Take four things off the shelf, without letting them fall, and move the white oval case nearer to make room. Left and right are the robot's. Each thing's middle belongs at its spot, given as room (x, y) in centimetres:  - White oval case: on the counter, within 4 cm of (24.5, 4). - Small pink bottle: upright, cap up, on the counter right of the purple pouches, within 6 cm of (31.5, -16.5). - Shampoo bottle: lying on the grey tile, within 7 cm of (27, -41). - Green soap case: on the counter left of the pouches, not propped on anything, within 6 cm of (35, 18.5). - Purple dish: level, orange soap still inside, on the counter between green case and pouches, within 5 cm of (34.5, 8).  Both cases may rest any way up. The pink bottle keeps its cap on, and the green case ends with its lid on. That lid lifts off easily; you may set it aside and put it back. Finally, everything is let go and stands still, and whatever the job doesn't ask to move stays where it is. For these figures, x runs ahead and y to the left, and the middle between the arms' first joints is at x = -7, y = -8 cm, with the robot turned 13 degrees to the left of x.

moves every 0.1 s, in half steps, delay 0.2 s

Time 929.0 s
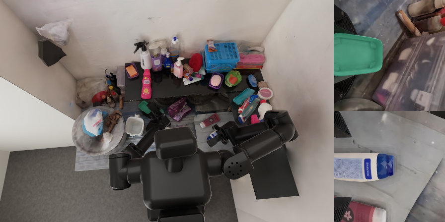C569 R585829330504598519446486583099e623692307 L449838384445564553570500572072e443767282

L498508502
L498516500
L500514500
L500510500
L500510502e490496515
L500508500500500500517e488496515
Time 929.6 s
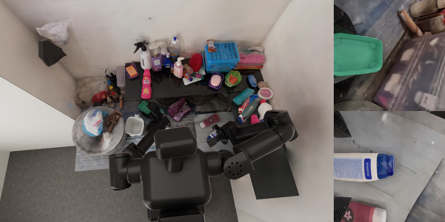C569 R585829330504598519446486583099e623692307 L449840384445564553569500572072e444767282

L498502502500502502517
L498502498498502502515
L498502498498502500507
hold
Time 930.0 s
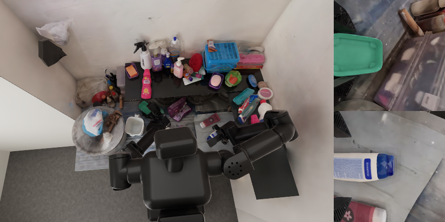C569 R585829330504598519446486583099e623692307 L449841385445564553569500572083e443766284

hold
L503504496
L503504496
L502492498
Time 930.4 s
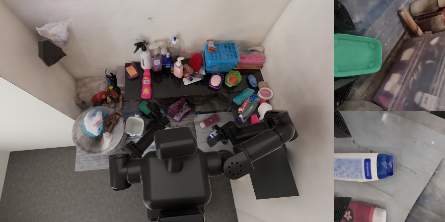C569 R585829330504598519446486583099e623692307 L448841385445564553569500572087e442766284

L500478498
L498470500
L498472498
L500472498
L500484500
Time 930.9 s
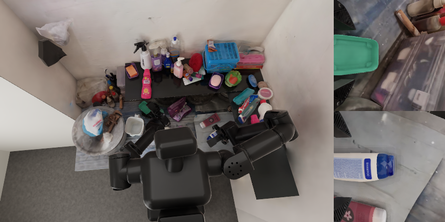C569 R585829330504598519446486583099e623692307 L449836385445564553570500572087e440766283

L500494500
hold
hold
hold
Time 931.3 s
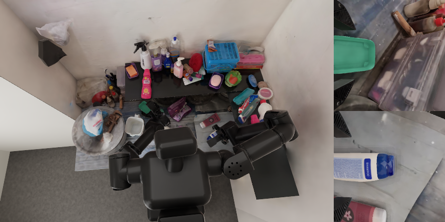C569 R585829330504598519446486583099e623692307 L449833385445564553570500572087e437766283

hold
L508496503504508503500e492500497
L531482506509530505500e463500487
L567474495513554508500e430496477
L594482460511572510500e407490468
L608502417503576506500e402482463
L591516393497566504500e414478464
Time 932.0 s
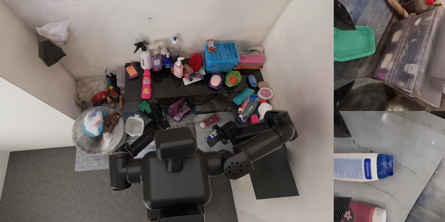C569 R585829330504598519446486583099e623692307 L459829384460559571586498550087e429766280

L558514415496544501500e441482474
L520508458498518502500e473492488
L503500492
hold
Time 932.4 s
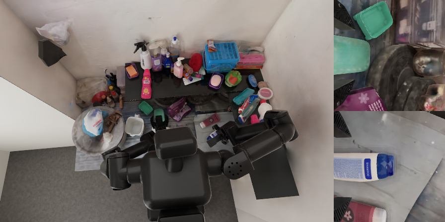C569 R585829330504598519446486583099e623692307 L475831368489559580599500514087e415763274

L499498504
L499498504
L499498504
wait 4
L500512500
L500524500
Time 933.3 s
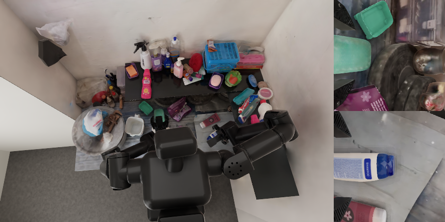C569 R585829330504598519446486583099e623692307 L475831367489558580599500513087e414762274

L500532498
L501534494
L501534494
L503524494
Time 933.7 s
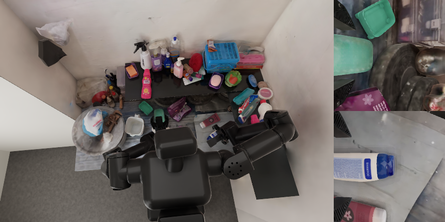C569 R585829330504598519446486583099e623692307 L475835368489558581599500513087e416763274

L503518494
L503518496
L501514494498500500460
L503508494498500500460
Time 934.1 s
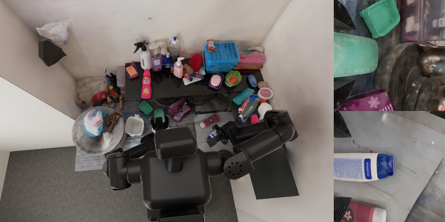C569 R585829330504598519446486583099e623692307 L475839368489558581599500513087e418764274

L503504496498500500460
L503504496498500500460
L501504496498500500460
L501504496498500500460
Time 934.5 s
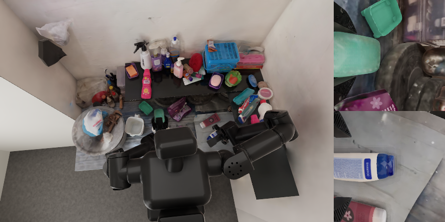C569 R585829330504598519446486583099e623692307 L475840368489558581599500513078e419764273

L501492496
L501480496
L498470500
L498468502
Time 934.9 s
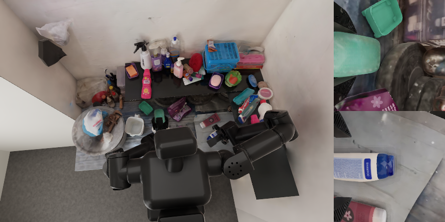C569 R585829330504598519446486583099e623692307 L475839367489559580599500513078e418764273

L498468502
L498468502
L498468502
L498478502
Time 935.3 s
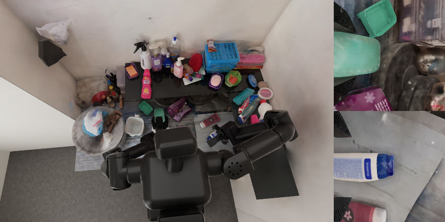C569 R585829330504598519446486583099e623692307 L476834367489559580599500513078e415763274

L498490502
L496498501
hold
hold
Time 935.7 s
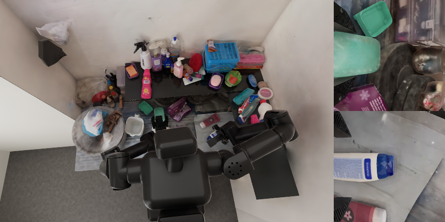C569 R585829330504598519446486583099e623692307 L475830367489559580599500513078e414762274

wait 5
L494494513504494499490e508504501
L476484545512480498490e530512502
L454474577521462495490e560522504
L431474582523446491490e584528505
L417484564522438489490e598526503
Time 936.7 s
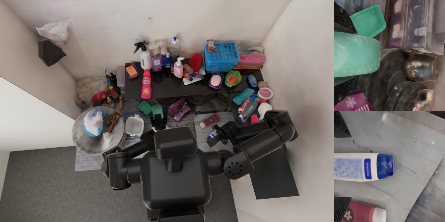C569 R585829330504598519446486583099e623692307 L471827374482554582597498523078e418763275

L415502531516438488490e603520501
L426520498510442489490e595514498
L444528479503454492490e581508499
L473524476501472494490e551504497
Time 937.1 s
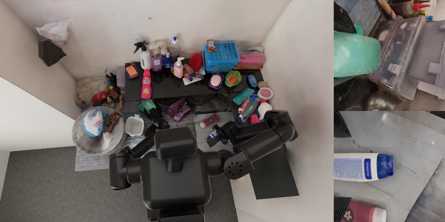C569 R585829330504598519446486583099e623692307 L454823386451543576579485559078e434768276

L492514485498488498490e523502497
L501508492
L503504496
L501504496
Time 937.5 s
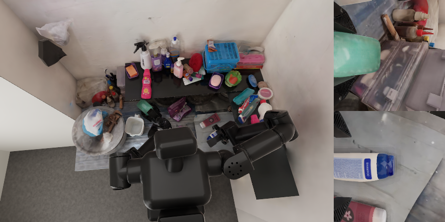C569 R585829330504598519446486583099e623692307 L448826383440544567567483572078e444769276

hold
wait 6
L502512500
L502524500
L502522502
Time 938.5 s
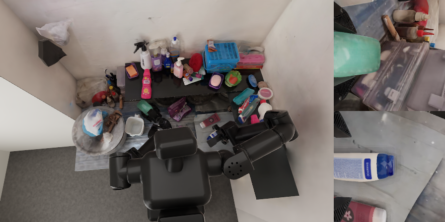C569 R585829330504598519446486583099e623692307 L448827382440544566567483572078e445769275

L501512504
L501504510e493494523
L500500512e488494527
L501492520500504502490
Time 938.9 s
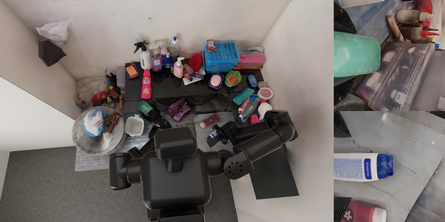C569 R585829330504598519446486583099e623692307 L448832382440545566567483573078e447768277

L502498514496502501490
L503502510488502502490
L503506508482502502490
L502504512482502502490e480492530
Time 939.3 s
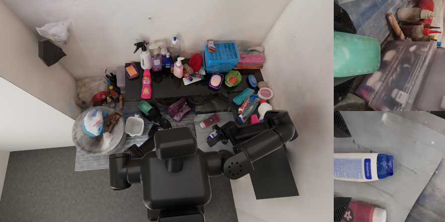C569 R585829330504598519446486583099e623692307 L448832384440547565567486573078e445767281

L499504510481500504490e486490532
L501506510485502504490
L503512506490502501490
L502514502
